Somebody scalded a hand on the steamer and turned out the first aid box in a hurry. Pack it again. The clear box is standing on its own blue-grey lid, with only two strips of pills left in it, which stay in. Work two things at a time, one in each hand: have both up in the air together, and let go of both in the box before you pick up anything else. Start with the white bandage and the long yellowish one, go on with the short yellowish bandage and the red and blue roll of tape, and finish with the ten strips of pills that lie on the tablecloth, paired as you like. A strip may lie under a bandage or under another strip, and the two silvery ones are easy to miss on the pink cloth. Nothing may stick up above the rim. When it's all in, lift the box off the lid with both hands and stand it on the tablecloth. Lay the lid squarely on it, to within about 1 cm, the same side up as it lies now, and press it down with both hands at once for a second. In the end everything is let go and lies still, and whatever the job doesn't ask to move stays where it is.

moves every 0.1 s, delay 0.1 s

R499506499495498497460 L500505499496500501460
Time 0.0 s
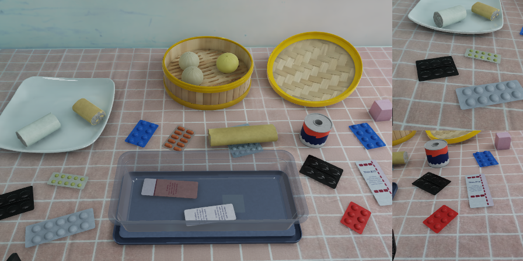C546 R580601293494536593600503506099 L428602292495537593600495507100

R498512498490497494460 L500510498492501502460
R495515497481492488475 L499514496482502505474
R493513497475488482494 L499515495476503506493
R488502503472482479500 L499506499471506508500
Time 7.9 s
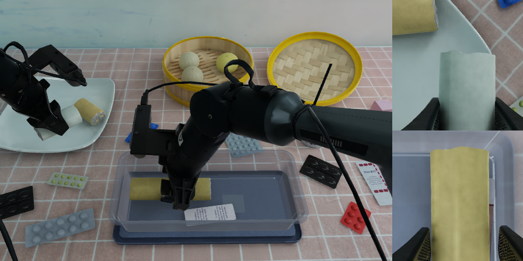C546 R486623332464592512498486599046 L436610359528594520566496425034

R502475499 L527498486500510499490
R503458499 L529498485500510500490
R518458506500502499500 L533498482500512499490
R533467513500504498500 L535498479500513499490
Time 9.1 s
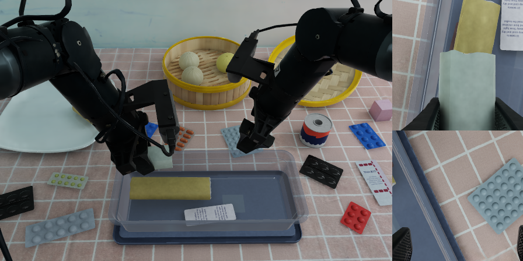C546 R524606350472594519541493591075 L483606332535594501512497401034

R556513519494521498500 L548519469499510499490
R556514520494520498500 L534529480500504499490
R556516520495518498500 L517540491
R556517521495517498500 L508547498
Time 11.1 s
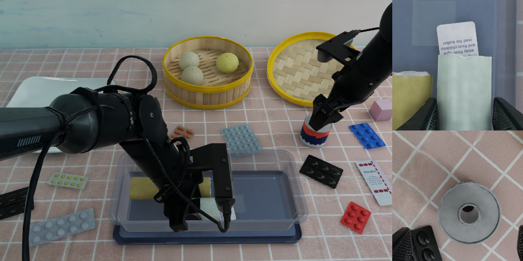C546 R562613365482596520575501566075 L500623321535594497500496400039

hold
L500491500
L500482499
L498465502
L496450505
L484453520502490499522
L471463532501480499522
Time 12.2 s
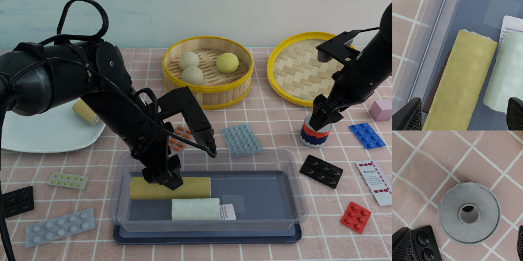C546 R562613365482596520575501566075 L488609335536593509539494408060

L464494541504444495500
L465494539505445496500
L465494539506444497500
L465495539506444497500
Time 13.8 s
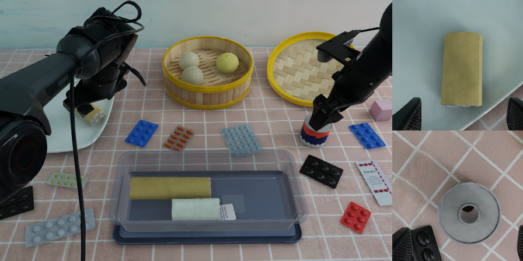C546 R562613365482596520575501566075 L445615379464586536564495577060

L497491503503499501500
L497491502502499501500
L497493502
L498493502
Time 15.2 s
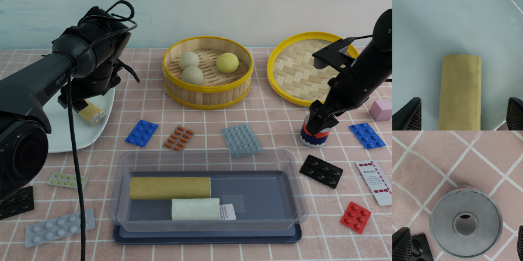C546 R562619366482597519575501566075 L440617383462585537563495577060

R494520506 L493531511496503500500
R494512502500500500460 L499519507498503499460
R495507499500500500460 L502511504499503499460
R496503498500500500460 L504507503499502499460
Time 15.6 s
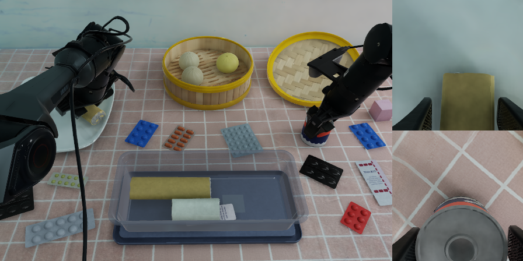C546 R562624369483596520576500565057 L436625386461586534564498577041

R496503498500500500460 L504506503499502499466
R496503498500500500460 L504506502499502499467
R496503498500500500460 L503506500499501499467
R496503498 L503506500499501499468
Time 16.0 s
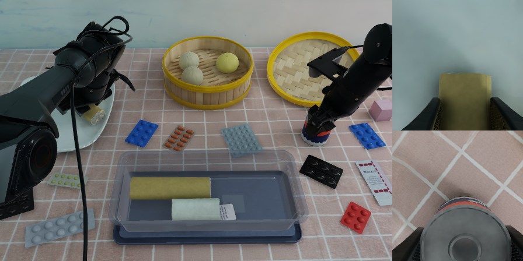C546 R562624369483596520576500565053 L436625387462586535565498576034

R497494498 L502497499
R497485498 L502488499
R499471498 L502474499502500500490
R500456499 L500460499506500500490
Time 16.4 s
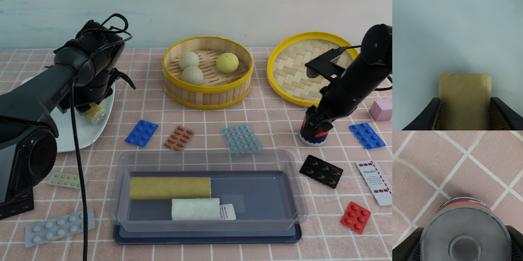C546 R561624368482596520575500566053 L437624387463586535566497575033

R502461501 L500466499505500500490
R502472501 L500476500504500500490
R502483501 L499489500
R503489501 L499494499
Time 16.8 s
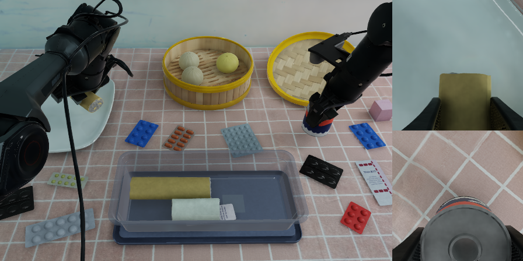C546 R560616368482597519575501566053 L437616387464585538565494575033

R503489501 L499494499
R502488502 L500494499
R502490502 L499494499
R501492501 L499495499
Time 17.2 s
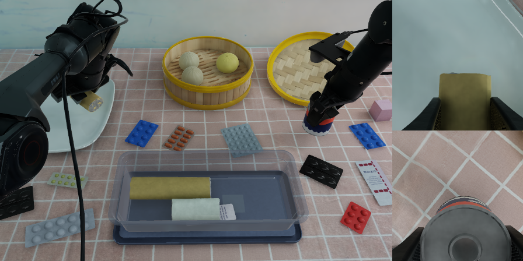C546 R560615368482597519575501566053 L437616387464585538565494575033

R501496500 L499498499
hold
hold
hold
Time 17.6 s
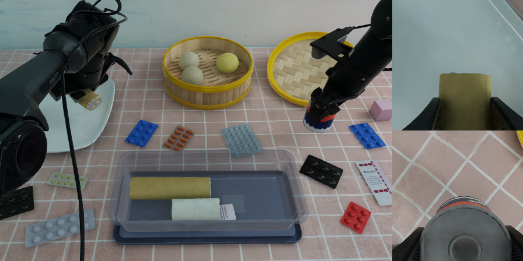C546 R560613368482596520575500566053 L437615387463585538565494575033

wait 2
R493495495 L510496486500509500490
R486490489 L520493471500518501490
R475484479499498500490 L531489461500534500490
R465482472499497501490 L539486459501547500490
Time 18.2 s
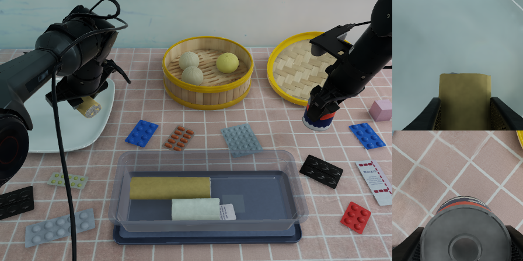C546 R558611367483596521575499566053 L439614379467586540574497568033

R459484466499496501490 L539487461502554500490
R457486464499496500490 L538489464502556499490
R456491464499495500490 L536491466502556499490
R456494465499495500490 L533492467502555499490
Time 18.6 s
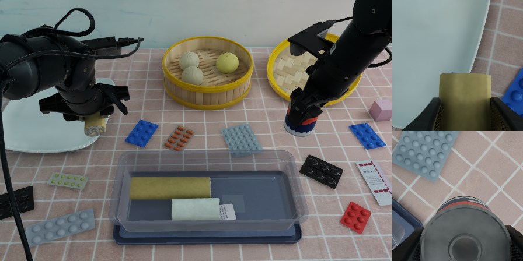C546 R545604356481596519572500569053 L451609365495586550599498514033

R455498464499495500490 L530493468502555500490
R454501465500495500490 L530493467502555500490
R454502466500496500490 L531494465502556500490
R455503466500496500490 L531496462501556500490
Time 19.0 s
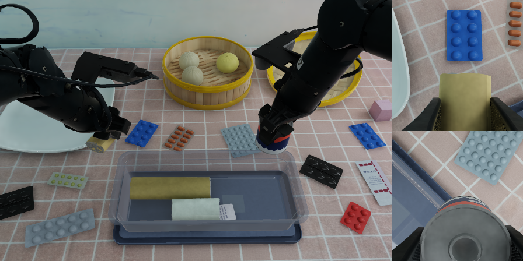C546 R529602344480597517567501574053 L461607353526587542588497452033

R460508470 L532498458500555499490
R465512474501498500490 L533499455500555499490
R475521483 L536500449500553499490
R484527490 L539502443500551499490
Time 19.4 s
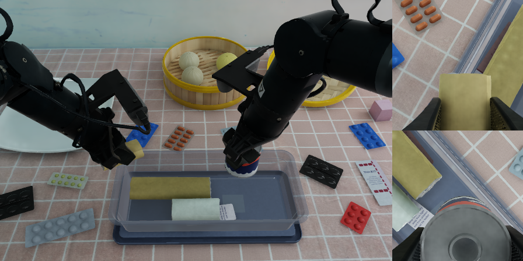C546 R516604333480597516564501577053 L471607339545587518541498409033

R492534496 L534513451499537498490
R497541500 L528524461499524497490
R499539501 L517535479499510497490
R500535502 L510541493500503498490
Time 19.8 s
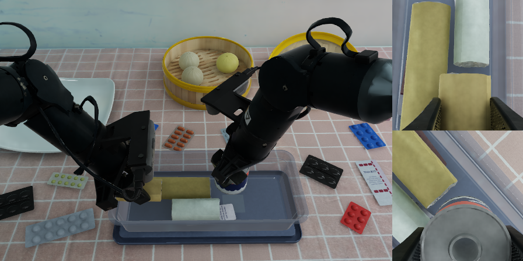C546 R513611331479596517564500577053 L480610323549587498502497400033

R500526501 L505535502
R499521501 L504528504
R500516500499500500514 L504516502499498498514
R500512500499500500505 L504509502499498498506
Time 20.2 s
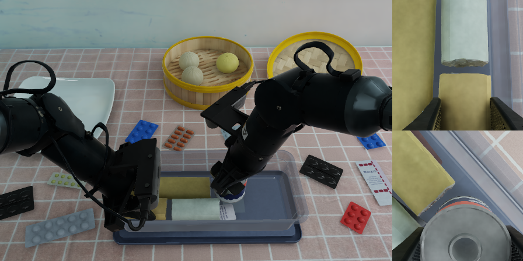C546 R513619331480596518565500576054 L482621321549587498498498400034

R500510500 L504505501
R500510499 L503505501
R500510499 L503505500
R500510499 L503505500
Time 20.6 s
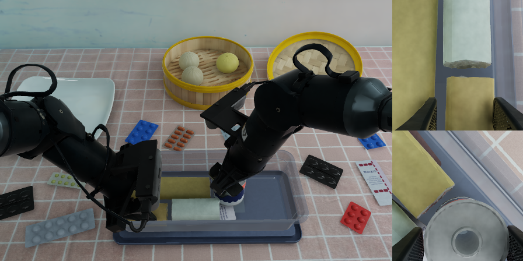C546 R513619332479596518565499576058 L482622322550587498499499400039

R500508498 L502504500
R500497498 L501494500
R500485499 L500485500
R506469501499501500500 L498467500
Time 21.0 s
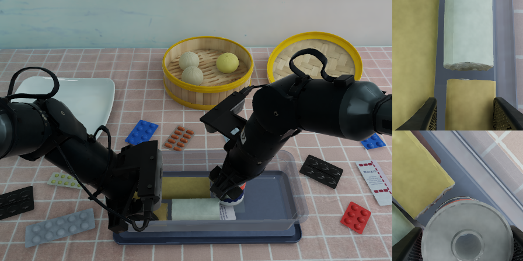C546 R513621331480597517564500577058 L483622321550586498500497400039

R510455503500502500500 L495450501
R529457509499514500535 L480452503500499502500
R545466515498525499535 L465462504500497505500
R558480518496540498520 L442478507500493511539
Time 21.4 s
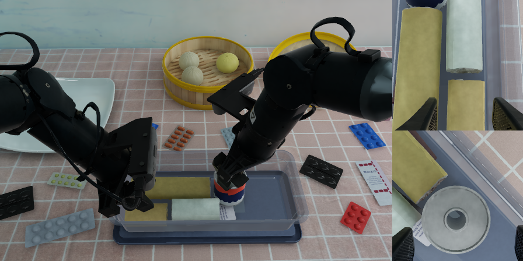C546 R517611332482597516569501572080 L480610322550586497500497400039

R562488520495548497500 L427488509499490515539
R561493519494553498500 L418498510498486520524
R559495518493554499500 L416505510498484522505
R556501517492554500500 L416513510497483524500
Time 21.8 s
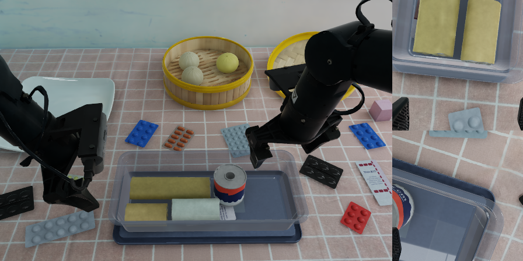C546 R536609338493598516596502528092 L457609325536593500512496401077

R554509516491554501500 L417519511496483524500
R549523514491549501500 L420526512496485522500
R544532512491545502500 L423531513496486519500
R531534509492533502500 L438526512498490514500
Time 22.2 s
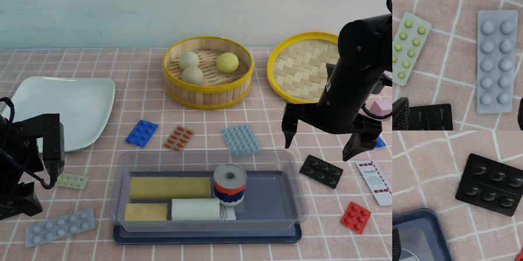C546 R552614344500600508595502470092 L431617327512599497529494405077

R521532507493524501500 L452519510500494509500
R509519504496513501500 L471508508501497505500
R504507503498507500500 L484501506502498503500
R501499503500504501500 L491497506502500503500
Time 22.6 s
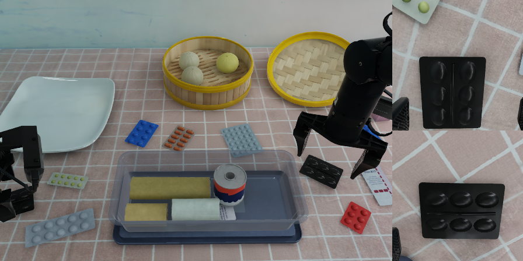C546 R559624345501600500585499448092 L418624328504600496537495407077

R501497503 L494496505
R501497503 L494496505
R502497503 L494496505
R502498502 L496497504
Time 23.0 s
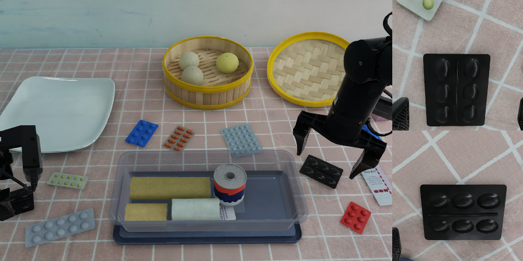C546 R559624345500600500585500447092 L417624329503600497536496407077

L497498502
L498499501
hold
hold
